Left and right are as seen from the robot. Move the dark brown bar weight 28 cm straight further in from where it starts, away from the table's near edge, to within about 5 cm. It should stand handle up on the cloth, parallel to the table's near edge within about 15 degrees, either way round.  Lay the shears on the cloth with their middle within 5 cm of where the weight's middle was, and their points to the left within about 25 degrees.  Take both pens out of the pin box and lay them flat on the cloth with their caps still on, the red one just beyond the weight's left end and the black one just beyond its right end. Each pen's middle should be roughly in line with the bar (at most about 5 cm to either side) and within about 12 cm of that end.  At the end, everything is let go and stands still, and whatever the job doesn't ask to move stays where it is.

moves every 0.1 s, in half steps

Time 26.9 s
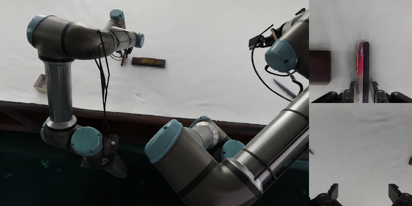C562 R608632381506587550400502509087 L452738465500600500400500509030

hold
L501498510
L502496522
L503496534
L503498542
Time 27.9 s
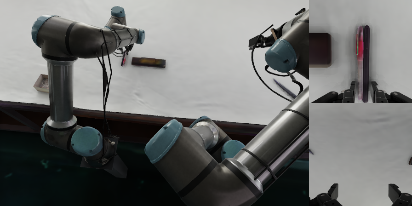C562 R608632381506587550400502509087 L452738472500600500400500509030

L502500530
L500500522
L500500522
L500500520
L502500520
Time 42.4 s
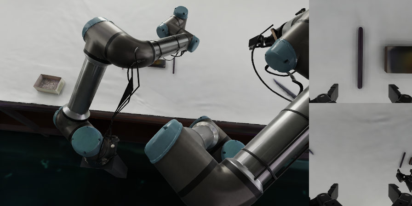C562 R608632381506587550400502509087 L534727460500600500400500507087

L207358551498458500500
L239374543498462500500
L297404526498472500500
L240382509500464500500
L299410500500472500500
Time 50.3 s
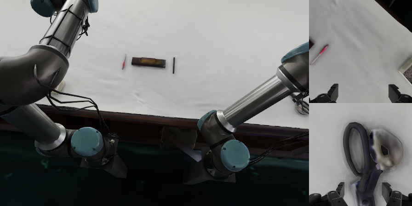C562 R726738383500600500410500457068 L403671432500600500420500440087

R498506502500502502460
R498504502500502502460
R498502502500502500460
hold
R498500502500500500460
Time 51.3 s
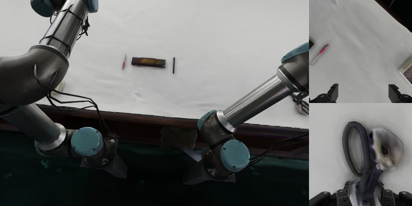C562 R726739384500600500410500457049 L403671432500600500420500440087

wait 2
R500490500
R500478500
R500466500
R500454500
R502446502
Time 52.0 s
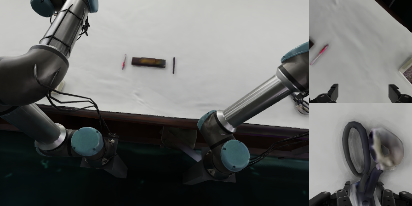C562 R725737384500600500410499457046 L403671432500600500420500440087

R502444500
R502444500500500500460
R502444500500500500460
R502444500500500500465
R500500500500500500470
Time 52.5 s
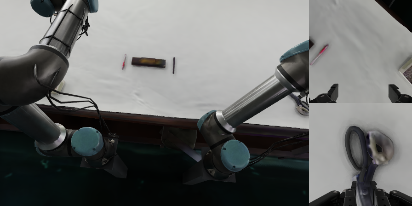C562 R725729384499600500410499457020 L403671432500600500420500440087

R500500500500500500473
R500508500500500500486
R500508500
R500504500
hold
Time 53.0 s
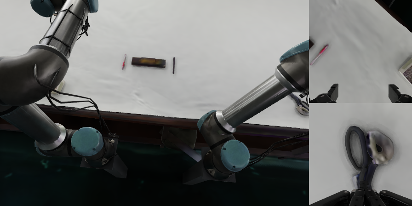C562 R725730384499600500410499457000 L403671432500600500420500440087

hold
hold
R500502498500500500540
R500502498500500500540
R500504498500498500540
R500506496500494498540
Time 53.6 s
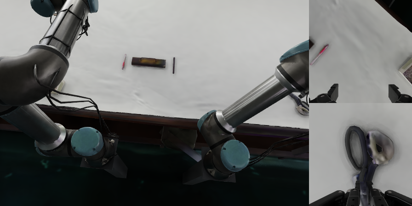C562 R725730384499600500410499457021 L403671432500600500420500440087

R500508496500494500540
R500508494500496500539
R502514494500498500527
R502518494500498500527
R502516496500500500515
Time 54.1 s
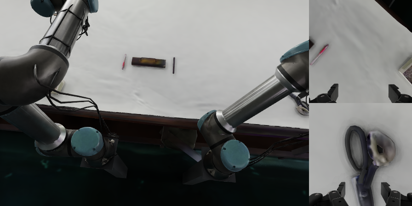C562 R725732383500600500411499455067 L403671432500600500420500440087

R500518498
R500518498
R500518498
R500518498
R500516498
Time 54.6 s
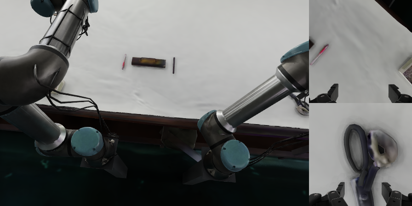C562 R725734383500600500411500455068 L403671432500600500420500440087

R500514500
R502514500
R502514500
R500512500
R500512498
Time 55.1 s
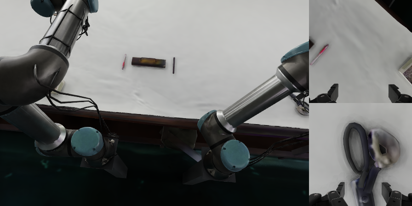C562 R725736383500600500411500455068 L403671432500600500420500440087

R500510498
R500510498
R500510498
R500510498
R500510498
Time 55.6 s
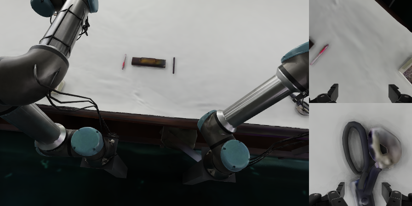C562 R725738383500600500411500455068 L403671432500600500420500440087

R500508500
R500508500
R502508500
R500508500
R500508500
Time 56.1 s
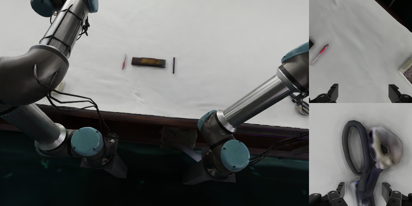C562 R725739383500600500411500455068 L403671432500600500420500440087

R500506498
R500504498
R500504498
R500502500500500500460
R500502500500500500460
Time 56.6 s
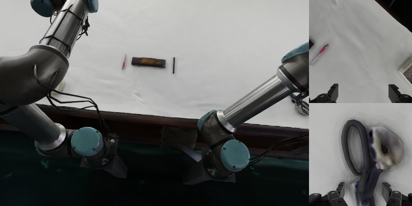C562 R725740383500600500411500455068 L403671432500600500420500440087

R502502500500500500460
hold
R500500500500500500460
R500500500500500500460
R500500500500500500460
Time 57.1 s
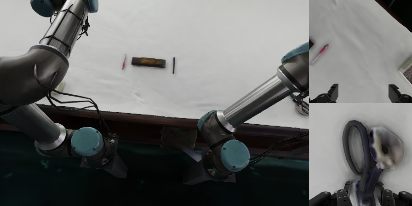C562 R725739383500600500411500455048 L403671432500600500420500440087

R500500500500500500460
R500488500
R500476500
R500466500
R500454500
R504446502
R502444500
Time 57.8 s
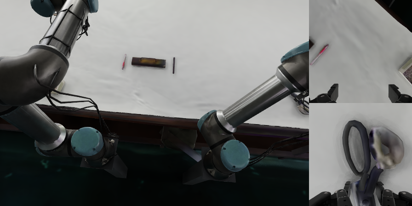C562 R725735383499600500411499455048 L403671432500600500420500440087

R502442500
R502442500
R502442500
R504442502
R504442502
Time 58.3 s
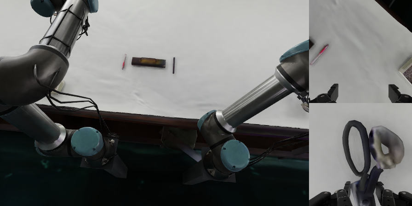C562 R725728383499600500411499455048 L403671432500600500420500440087

R504442502
R502454500
R502464500
R502476500
R502484500
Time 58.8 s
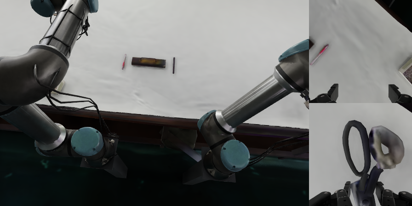C562 R725723383500600500411499455048 L403671432500600500420500440087

R502488502
R502490502
R502490502
R502492500
R500496500
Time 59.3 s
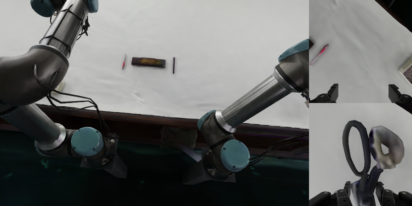C562 R725722383500600500411500455048 L403671432500600500420500440087

hold
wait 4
R493502509
R472502532500496500490
R439500567500492500490
R392500611500484500490
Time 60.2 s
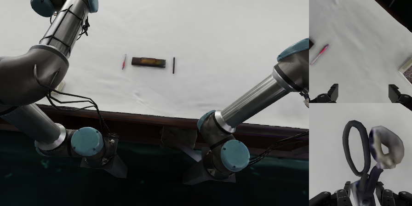C562 R722722386500600500411500454048 L403671432500600500420500440087

R341496651500478500490
R288496683500472500490
R319496651500478500490
R278496662500474500490
R333496616500480500490
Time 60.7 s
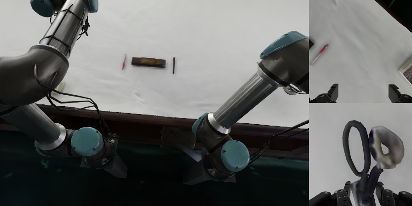C562 R696721409500600500418500443048 L403671432500600500420500440087

R276496634500474500490
R325496600500480500490
R259496617500472500490
R308498587500478500490
R237498597500472500490
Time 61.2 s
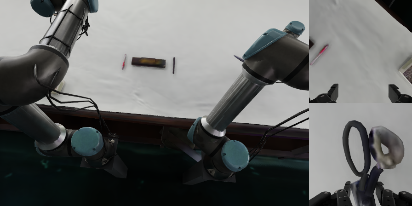C562 R665721426500600500425500433048 L403671432500600500420500440087

R293498571500478500490
R219498574500470500490
R280498554500476500490
R207498547500470500490
R272498530500476500490
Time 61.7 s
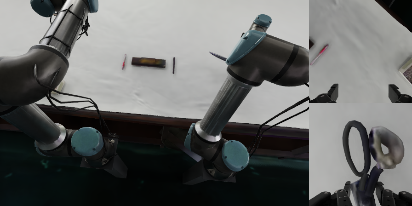C562 R628721437500600500435500424048 L403671432500600500420500440087

R202498516500468500490
R270498506500476500490
R206498485500468500490
R274500484500476500490
R216500456500468500490
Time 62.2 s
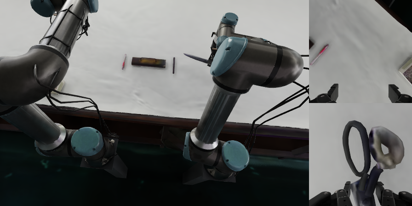C562 R589721437500600500447500415048 L403671432500600500420500440087

R282500461502476500490
R230500429502470500490
R295500440502478500490
R250500407500472500490
R311500425500478500490
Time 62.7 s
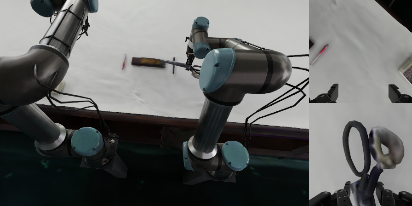C562 R553721429500600500459500409048 L403671432500600500420500440087

R277500393500472500490
R258502363500468500490
R302502383500474500490
R296502360500472500490
R305502349500472500490
